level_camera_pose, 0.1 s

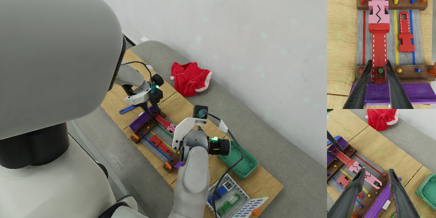R 81 579 320, 5 58 82, 99 7 -11, 33. L -22 655 399, 49 75 -45, -68 0 -73, 17. Camera 755, 0 84 55, 100 0 0
R520645330505558582599507489033 L495664350549575455432500427017

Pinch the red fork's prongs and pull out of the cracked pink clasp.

R510647337483563576598502520034 L495664350549575455432500427000
